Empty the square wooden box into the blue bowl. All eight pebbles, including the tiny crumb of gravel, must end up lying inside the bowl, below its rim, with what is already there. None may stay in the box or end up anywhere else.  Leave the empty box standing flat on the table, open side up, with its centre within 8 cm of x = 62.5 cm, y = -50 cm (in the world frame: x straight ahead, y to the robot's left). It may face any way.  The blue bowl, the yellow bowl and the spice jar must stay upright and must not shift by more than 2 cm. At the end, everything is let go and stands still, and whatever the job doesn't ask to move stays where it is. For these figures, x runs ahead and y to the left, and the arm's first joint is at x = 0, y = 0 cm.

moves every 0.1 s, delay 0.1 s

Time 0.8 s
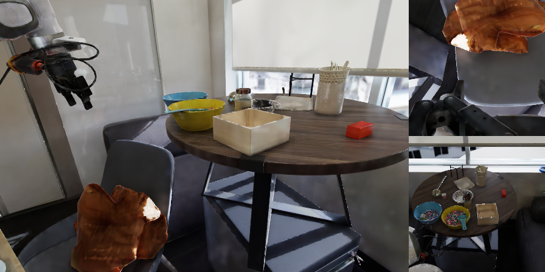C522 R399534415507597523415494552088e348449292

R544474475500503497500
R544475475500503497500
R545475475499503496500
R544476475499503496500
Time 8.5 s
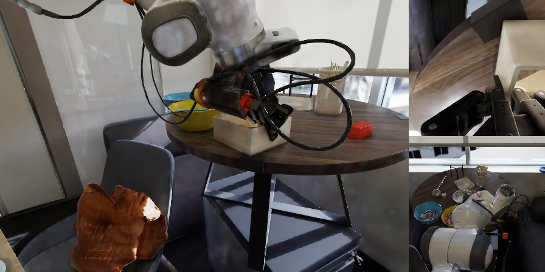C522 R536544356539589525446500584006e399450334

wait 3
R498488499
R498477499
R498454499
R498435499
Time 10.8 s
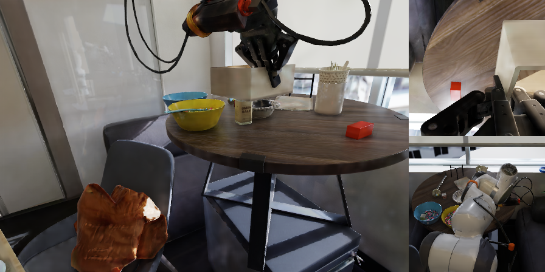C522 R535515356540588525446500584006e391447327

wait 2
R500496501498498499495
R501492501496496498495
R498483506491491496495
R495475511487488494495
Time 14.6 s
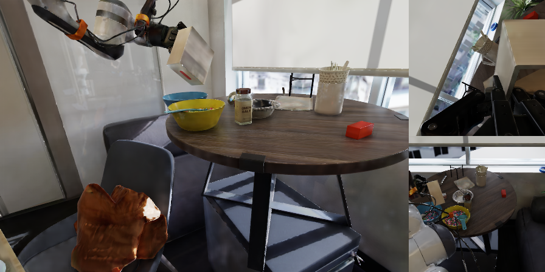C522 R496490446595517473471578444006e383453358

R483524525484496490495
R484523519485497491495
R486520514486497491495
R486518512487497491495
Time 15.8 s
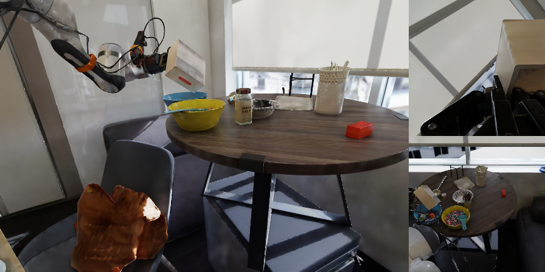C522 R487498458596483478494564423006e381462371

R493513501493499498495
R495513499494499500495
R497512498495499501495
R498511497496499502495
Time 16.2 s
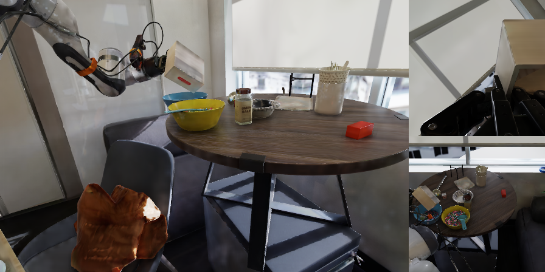C522 R485498459595479478496562422006e381463373

R498511497496499502495
R497511497496499502495
R497510497496499502495
R498507498497499502495
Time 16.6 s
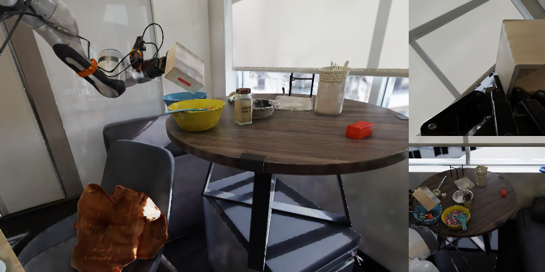C522 R485500459595479479496561421006e381463373

R499503499
hold
R500498500
R500497500
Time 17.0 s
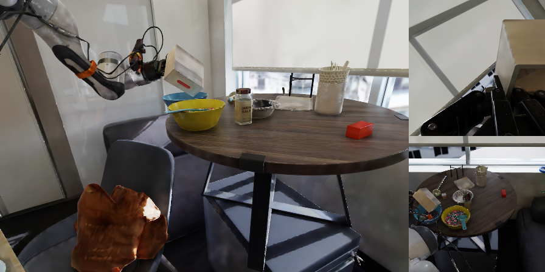C522 R485502459596479479496560420006e381463373

R500498500
hold
hold
hold
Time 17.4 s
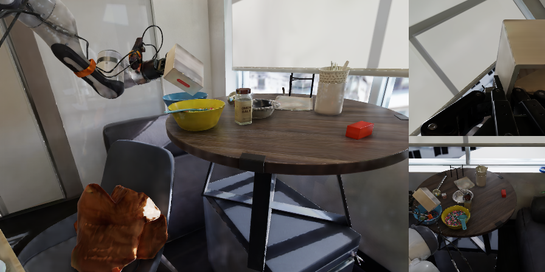C522 R485501459596480480496559420006e381462372

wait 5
R502495499502501501495
R503490497504502502495
R509475489511504505495
R515463481517506509495
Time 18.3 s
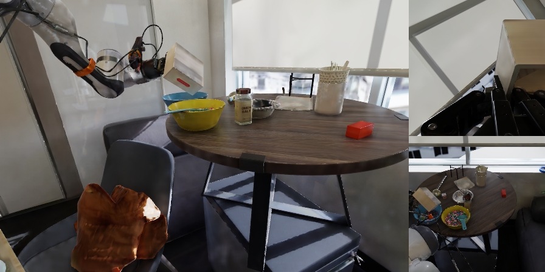C522 R485500458596480480496560420006e381461371

R522458470523508512495
R526458462526509513495
R527469459525508513495
R526480459524508512495
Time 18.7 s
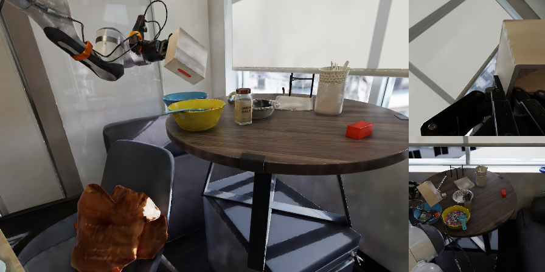C522 R492485448595495469483574435006e381456363

R521491466521506510495
R520498467521506510495
R521503467521507510495
R519504469519506509495
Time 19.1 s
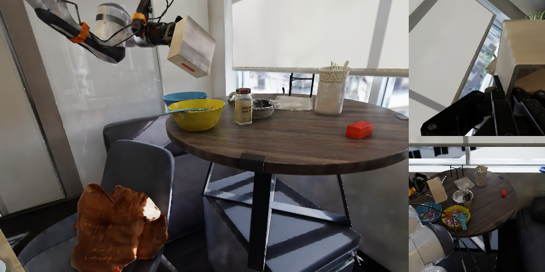C522 R498481438593508465474582449006e382452357

R521503467520507509495
R522502466521507509495
R519503469519506508495
R521502468520506509495
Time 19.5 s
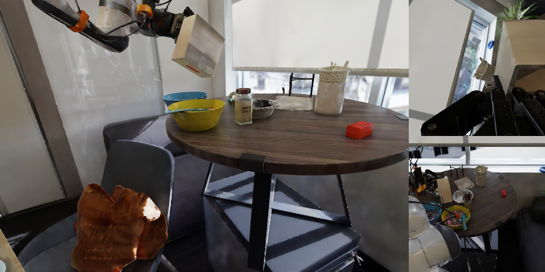C522 R506480426590523462463587467006e383450350

R522502467521507509495
R519503471519507508495
R521503470520507508495
R523504470521507509495
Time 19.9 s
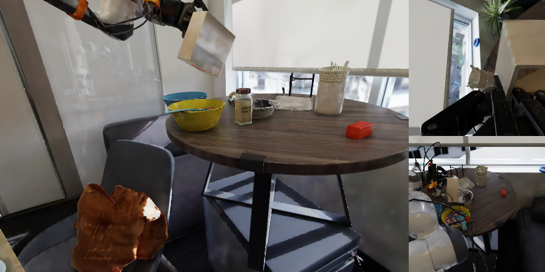C522 R513480415585536462455588483006e384448345

R522505474520507508495
R524505473520507509495
R526505473520507509495
R524506478518506509495
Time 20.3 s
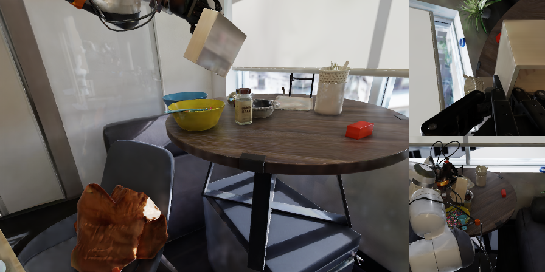C522 R519481406580548465449586500006e385447341

R526506477518506509495
R528508476519506509495
R525508480517506509495
R528509478518506509495
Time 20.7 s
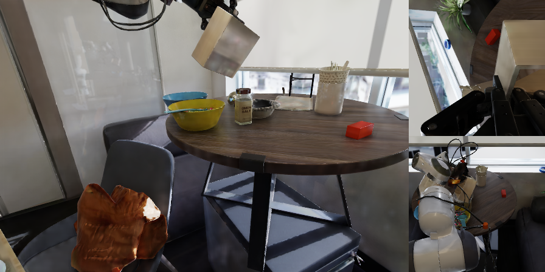C522 R528483395573561471442579521006e387447338

R529511478519506509495
R528512483517505509495
R531515482517506509495
R534518483518506509495
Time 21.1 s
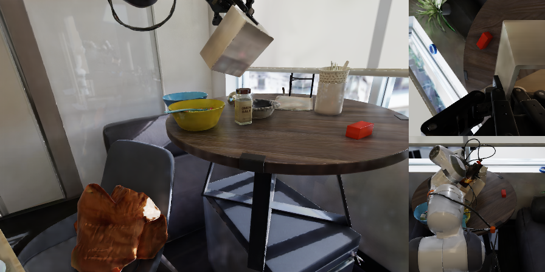C522 R534485385566572478438569537006e390447336

R533517487516506508495
R535520486517506508495
R536522485518506509495
R534521489516505508495
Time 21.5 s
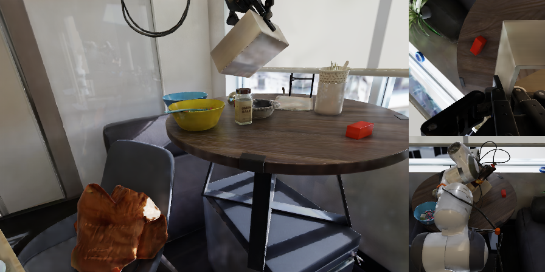C522 R541490377559580488435556552006e394449336

R535524487516505508495
R535527488517505508495
R532526491516505508495
R532530491516505508495
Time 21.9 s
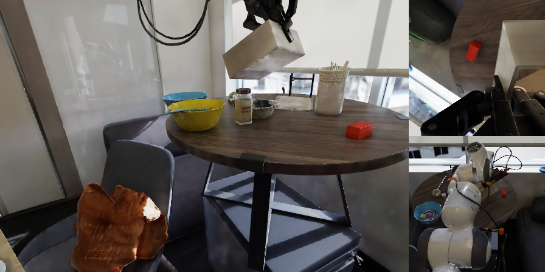C522 R548496370553584496435544562006e399451335

R531534493517505508495
R528533497516504507495
R525539499516504507495
R523543501516504508495
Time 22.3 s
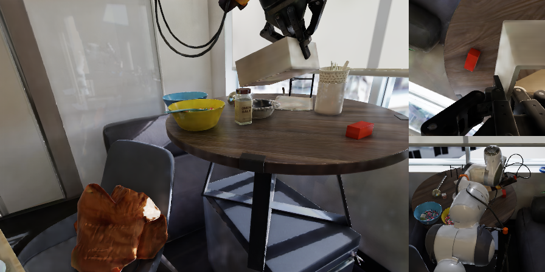C522 R555506362547588507436528572006e406454335

R519540504515503507495
R518543505515503507495
R516545506515504507495
R513542507514503506495
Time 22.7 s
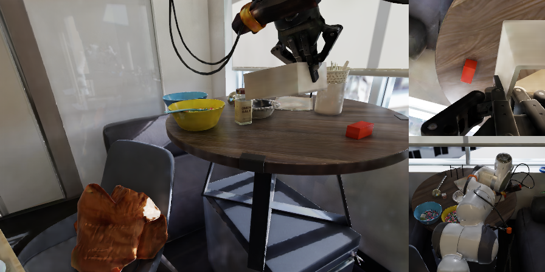C522 R557516360542589516438516576006e411457334

R512545508513503505495
R510548508512502505495
R507545509510502504495
R506548509508501503495
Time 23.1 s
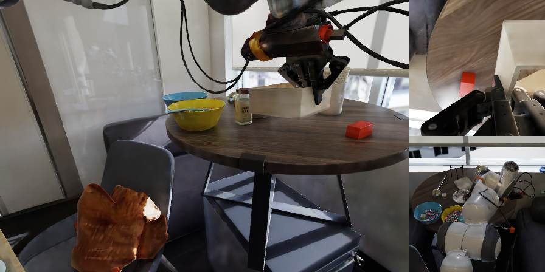C522 R560528359539589523440506580006e415460333

R505550510506501502495
R503540511505500502495
R502531511504500502495
R502522510504500502495
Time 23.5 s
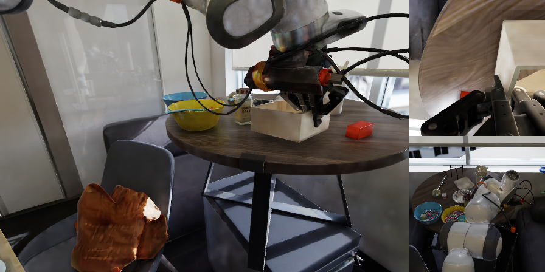C522 R561541358538589524440504580006e418463334

R502513510505500501495
R502509510505500501495
R502508509505500501530
R501508509504500501530
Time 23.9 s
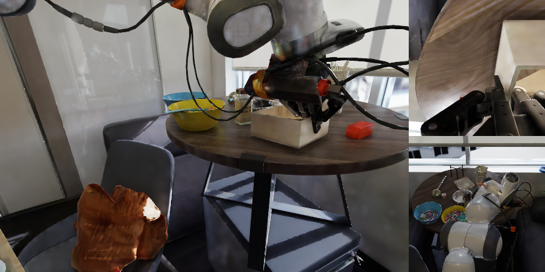C522 R561542359538589525440503580007e419464334

R501508510504500501527
R500508510504500502517
R500508508503500502508
R501507504
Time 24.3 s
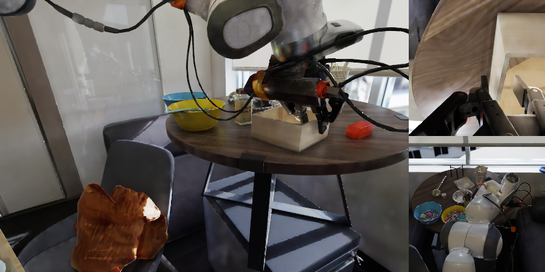C522 R561543360538588527440501580036e419464334

R502505502
R502502501
R502499501
R502497501
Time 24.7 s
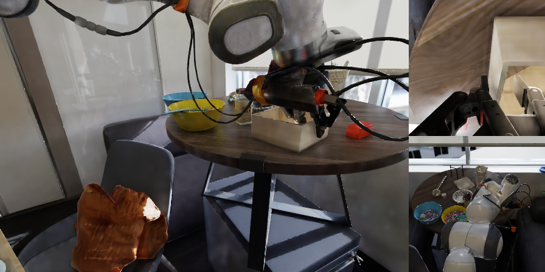C522 R561545361537589528441500580036e420464334

R502497501
hold
R500479501500500500526
R498459501500500501526
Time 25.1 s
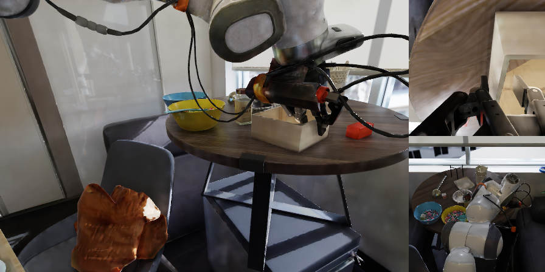C522 R562544361538588528440500580037e420464334

R491439499500500501540
R482425495499501501539
R481442492498502501529
R482464491498502502520
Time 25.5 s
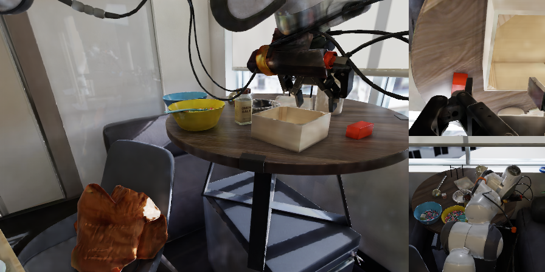C522 R561525363539587531438499579078e418462333

R486488492497503502510
R490502492497503503500
R492507492497503503500
R493506493497503502500
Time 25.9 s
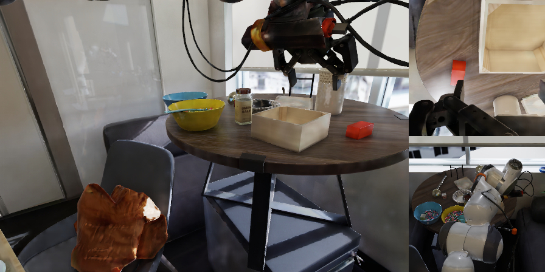C522 R559521362538587531438499579088e415460332

R494504494497502502500
R495501497
R495499499
R496497500
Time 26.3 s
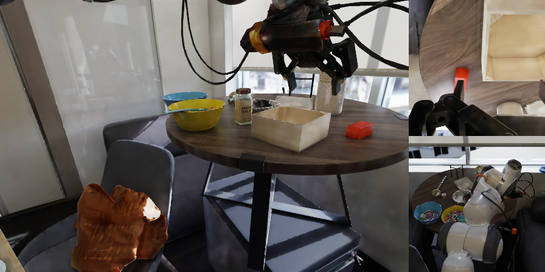C522 R559523361537589528440500580088e415460332

R496497500
R497497500
R498498500
hold
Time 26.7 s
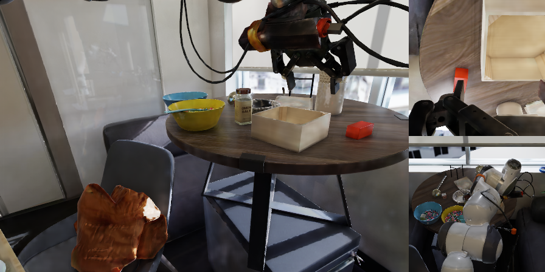C522 R558522361537589528440500580088e415459332

hold
hold
hold
hold
